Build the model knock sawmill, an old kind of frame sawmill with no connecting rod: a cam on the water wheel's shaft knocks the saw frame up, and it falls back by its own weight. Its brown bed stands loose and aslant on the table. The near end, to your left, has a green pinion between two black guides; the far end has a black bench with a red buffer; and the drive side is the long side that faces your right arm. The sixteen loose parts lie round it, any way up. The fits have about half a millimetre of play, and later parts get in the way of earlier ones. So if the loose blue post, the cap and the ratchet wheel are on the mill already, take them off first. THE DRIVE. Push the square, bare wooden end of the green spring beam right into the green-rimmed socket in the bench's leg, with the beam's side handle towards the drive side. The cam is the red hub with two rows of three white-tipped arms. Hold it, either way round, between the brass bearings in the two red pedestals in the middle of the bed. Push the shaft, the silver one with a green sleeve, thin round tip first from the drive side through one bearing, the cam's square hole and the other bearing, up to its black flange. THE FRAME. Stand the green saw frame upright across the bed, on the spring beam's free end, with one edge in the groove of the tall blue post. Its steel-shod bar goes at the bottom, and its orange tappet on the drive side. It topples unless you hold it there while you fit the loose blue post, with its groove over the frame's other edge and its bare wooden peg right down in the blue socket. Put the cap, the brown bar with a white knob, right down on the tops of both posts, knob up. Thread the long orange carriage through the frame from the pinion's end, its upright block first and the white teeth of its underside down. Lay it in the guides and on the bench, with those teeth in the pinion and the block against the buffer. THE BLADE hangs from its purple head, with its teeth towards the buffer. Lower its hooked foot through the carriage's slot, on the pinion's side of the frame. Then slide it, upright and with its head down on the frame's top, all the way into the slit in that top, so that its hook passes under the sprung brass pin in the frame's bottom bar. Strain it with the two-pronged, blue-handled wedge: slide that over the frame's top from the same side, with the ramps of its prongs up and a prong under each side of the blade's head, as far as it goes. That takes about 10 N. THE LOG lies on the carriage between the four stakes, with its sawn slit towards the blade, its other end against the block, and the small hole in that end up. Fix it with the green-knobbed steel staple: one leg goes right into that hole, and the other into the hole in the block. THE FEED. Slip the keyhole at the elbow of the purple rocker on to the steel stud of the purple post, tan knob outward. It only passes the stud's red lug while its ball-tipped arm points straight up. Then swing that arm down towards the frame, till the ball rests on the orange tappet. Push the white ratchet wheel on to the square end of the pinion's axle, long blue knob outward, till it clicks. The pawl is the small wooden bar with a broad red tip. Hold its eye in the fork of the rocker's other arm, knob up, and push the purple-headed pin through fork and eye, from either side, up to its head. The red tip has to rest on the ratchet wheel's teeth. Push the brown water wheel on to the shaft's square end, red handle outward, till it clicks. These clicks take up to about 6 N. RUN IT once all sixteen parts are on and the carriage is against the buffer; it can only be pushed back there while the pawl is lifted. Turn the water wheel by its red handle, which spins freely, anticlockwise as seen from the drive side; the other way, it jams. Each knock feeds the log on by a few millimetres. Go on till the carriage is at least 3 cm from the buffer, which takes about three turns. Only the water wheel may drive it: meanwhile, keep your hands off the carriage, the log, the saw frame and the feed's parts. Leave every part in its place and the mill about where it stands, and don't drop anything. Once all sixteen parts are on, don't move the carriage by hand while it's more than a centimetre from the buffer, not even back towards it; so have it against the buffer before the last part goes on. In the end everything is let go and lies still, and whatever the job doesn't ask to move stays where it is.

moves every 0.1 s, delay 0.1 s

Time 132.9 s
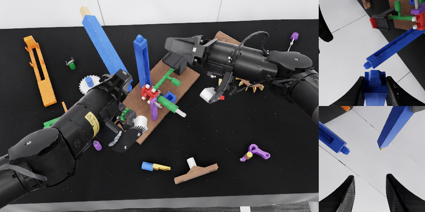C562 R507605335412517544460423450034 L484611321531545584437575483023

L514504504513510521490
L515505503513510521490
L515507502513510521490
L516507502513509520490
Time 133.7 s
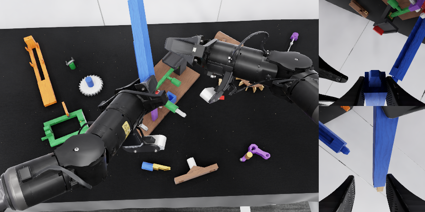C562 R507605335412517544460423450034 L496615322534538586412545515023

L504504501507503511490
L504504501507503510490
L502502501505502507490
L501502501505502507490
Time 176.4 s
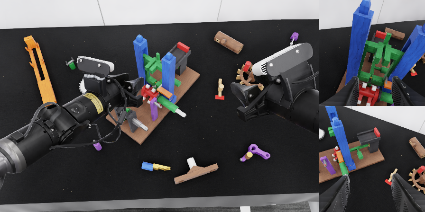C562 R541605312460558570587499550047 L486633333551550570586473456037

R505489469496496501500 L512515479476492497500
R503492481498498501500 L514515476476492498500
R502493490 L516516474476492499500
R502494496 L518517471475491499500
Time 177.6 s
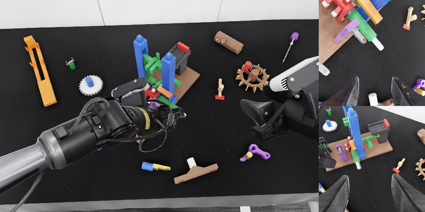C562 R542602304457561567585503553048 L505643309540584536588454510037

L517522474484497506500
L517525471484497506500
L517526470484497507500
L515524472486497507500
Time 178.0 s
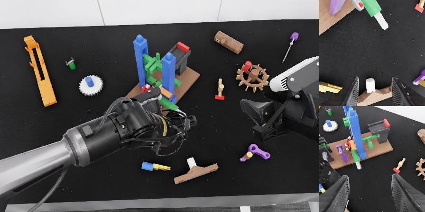C562 R542602304456561567585503553048 L511650302535591523589460521037

L513524475487498507500
L510523479490499506500
L508521482491499505500
L507518484493500505500
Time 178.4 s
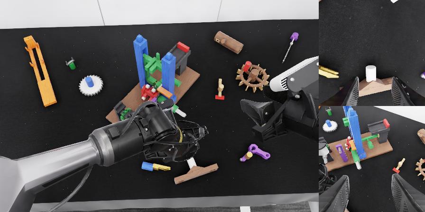C562 R542602304457561567585503553048 L516656297530594514590467527037

L505514487494500504500
L503513490496501503500
L502513492497501503500
L502513493498501502500
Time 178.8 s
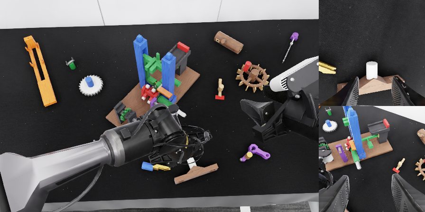C562 R542602304457561567585502553048 L517659295528595511591470529037

L502514494
L503514495
L502514495
L501512494498501502500
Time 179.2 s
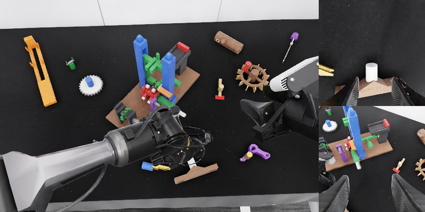C562 R542602304457561567585502553048 L518661296528595511591470529037

L500510493498501502500
L499508493498501502500
L499507493
L499507494
L499507493
L499506494
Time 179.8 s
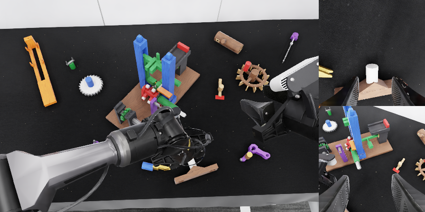C562 R542602304457561567585502553048 L518662295528596511591471530037

L500504496
L500502498
hold
hold
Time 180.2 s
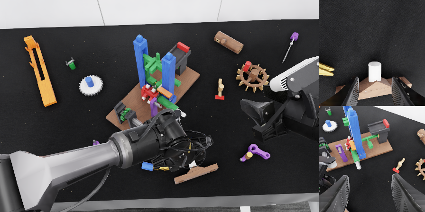C562 R542602304457561567585502553048 L518663294527596509591471529037

hold
L501508500
L503515501
L504517501
L505515502
L505512502
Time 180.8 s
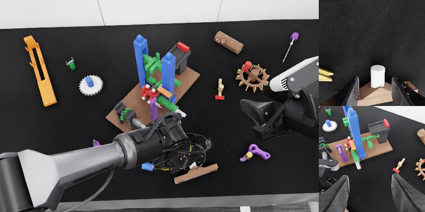C562 R542602304457561567585502553048 L519668294526596509592473530037

L505509502
L504508502
L503506501
L503506501
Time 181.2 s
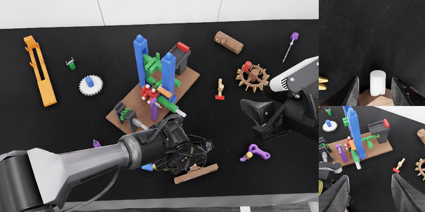C562 R542602304457561567585502553048 L520671294526596509591472529037

L503507501
L503505501
L502503501
L502501501
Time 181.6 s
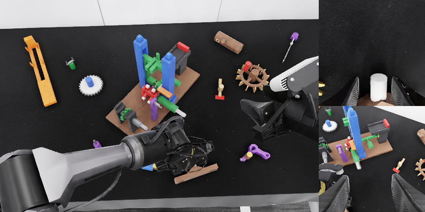C562 R542602304457561567585502553048 L520673294526596509592472529037

L502500501
hold
hold
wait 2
L501499501
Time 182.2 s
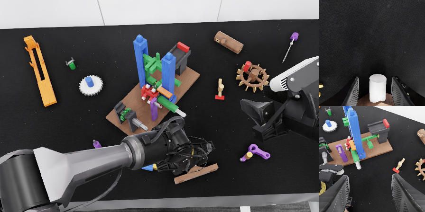C562 R542602304457561567585502553048 L520674295526596509591472529037

L502499501
L502499501
L502499501
L502498501
L502498501
L501498501
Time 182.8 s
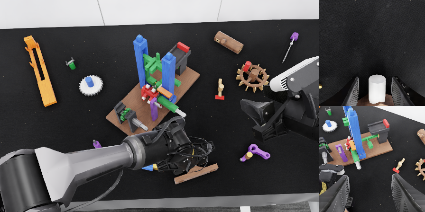C562 R542602304457561567585502553048 L521673295527596509591472529037

hold
hold
hold
L499500500499501500463
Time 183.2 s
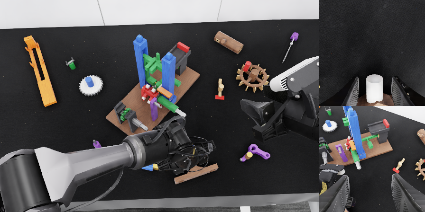C562 R542602304457561567585502553048 L521673295527596509591471529037

L499500500499501500463
L499500500499500500478
L498500501500500500483
L498500501500500500483
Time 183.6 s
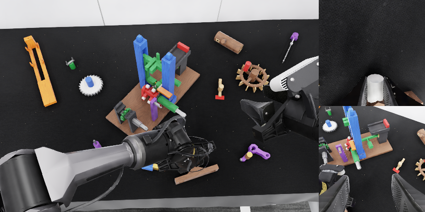C562 R542602304457561567585502553048 L521673295527596509591471529018

L498500501500500500483
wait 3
L499495500
R500500500501499500500 L498490499
L498481499
L499473500501501500490
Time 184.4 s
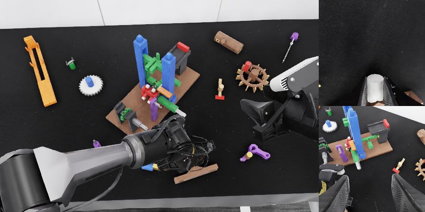C562 R542601304456560567585502553048 L521672295527596508591472529018

L499464501504505497490
L498458501508508495490
L495455503512512493490
L493456503514514493490
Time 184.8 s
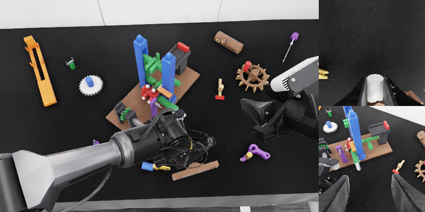C562 R542601304456560567584502554048 L520662295530595511592468524018

L490460504517515493490
L490462506518515493490
L491463509520514492490
L492464512521514492490
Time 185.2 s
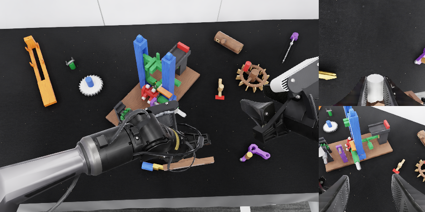C562 R542602304456560567584502554048 L515647296540589522591459501018

L492465519523512492490
L492465524524510492490
L492466531525507493490
L493466535525505493490
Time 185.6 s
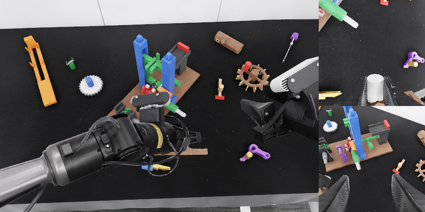C562 R542602304456560567584502554048 L512639301548581535588456482018

L494465537525504493490
L495464537525504493490
L498473525518503494490
L499471523518504494490
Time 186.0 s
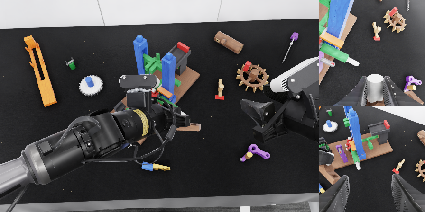C562 R542602304456560567584502554048 L508629314554566553584458467018

L498468525521504494490
L499461527524505494490
L499458528525506493490
L500456527525507492490
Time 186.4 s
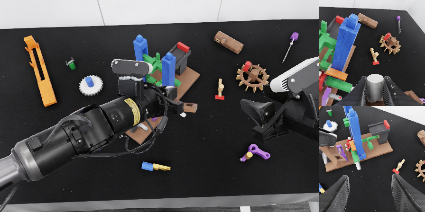C562 R542602304456560567584502554048 L506620323558551563581464454018

L501455526524507492490
L503467517518506495490
L504467516517506495490
L504463519519507494490
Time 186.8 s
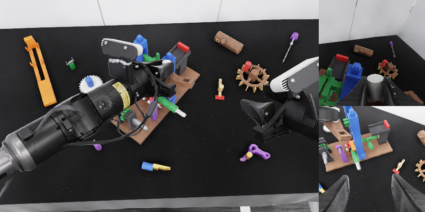C562 R542602304456560567584502554048 L505611331564535569577470444018

L505460521521508493490
L504461522522509494490
L502464520522510495490
L500466519522511496490
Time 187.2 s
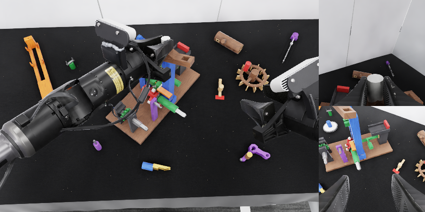C562 R542602304456560567584502554048 L505602338569518570572480434018

L494475519522513498490
L489484519520513499490
L493492511513510500490
L496502505508508500490
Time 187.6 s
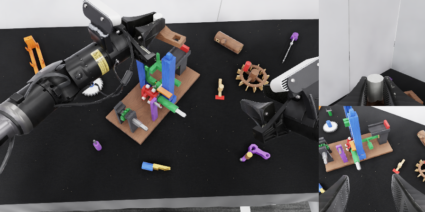C562 R542602304456560567584502554048 L499596347577502564564497423018

L499507501505507500490
L499510501504506500490
L498512501503505501490
L499510500502504501490
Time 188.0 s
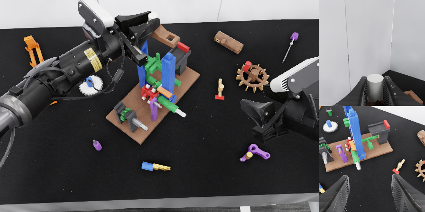C562 R542602304456560567584502554048 L498599348580500560560500420018

L501508498501503500490
L503508497
L503508498
L503508499
